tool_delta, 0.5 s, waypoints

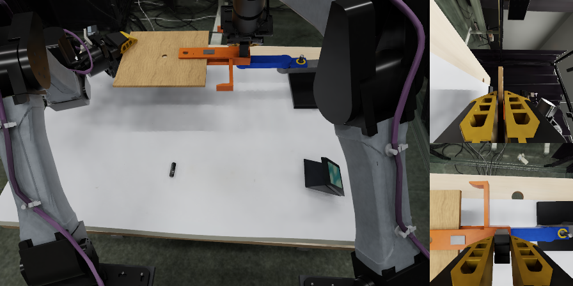R 54 419 581, 1 89 46, 100 0 -1, 20. L -215 456 636, 75 1 66, -1 -100 2, 6. Camera 556, -2 81 58, 100 3 0

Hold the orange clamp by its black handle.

R499501502500500500486 L483500523500500499494
